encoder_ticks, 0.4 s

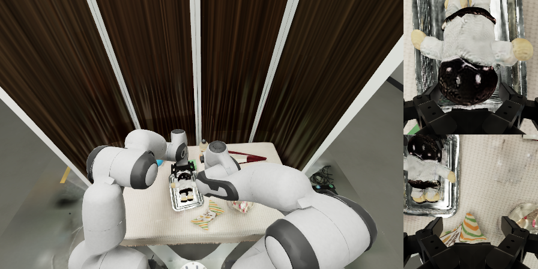R joints 35 -18 -14 -156 -8 144 -34, 383 -102 183, 10 3 -99, 29 -96 0, 85. L joints -13 27 -6 -118 -6 133 111, 503 62 47, -24 -4 -97, -17 98 0, 85. Camera -116 -49 1058, 70 0 -72, 0 -100 0
2447,1841,1884,269,1952,3690,1657,85,1905,2357,1983,705,1984,3556,3314,85

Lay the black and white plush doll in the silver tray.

2448,1841,1883,269,1952,3690,1657,85,1917,2290,1982,751,1988,3442,3313,85
